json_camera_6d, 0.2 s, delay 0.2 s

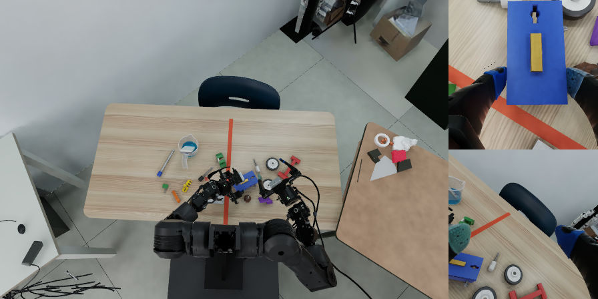R 176 73 1079, -45 -77 45, 78 -59 -23, 92. L 69 159 1299, 64 -4 77, 44 84 -31, 60. Camera 1324, -1 -35 -94
{"right": {"position": [0.176, 0.073, 1.079], "rotation": [-0.437, -0.248, -0.865, 0.778, -0.586, -0.226], "gripper": 0.092}, "left": {"position": [0.069, 0.159, 1.299], "rotation": [0.636, -0.538, -0.553, 0.439, 0.842, -0.314], "gripper": 0.060}}

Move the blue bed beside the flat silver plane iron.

{"right": {"position": [0.176, 0.073, 1.079], "rotation": [-0.437, -0.248, -0.865, 0.778, -0.586, -0.226], "gripper": 0.092}, "left": {"position": [0.012, 0.151, 1.290], "rotation": [0.638, -0.530, -0.559, 0.419, 0.848, -0.325], "gripper": 0.019}}
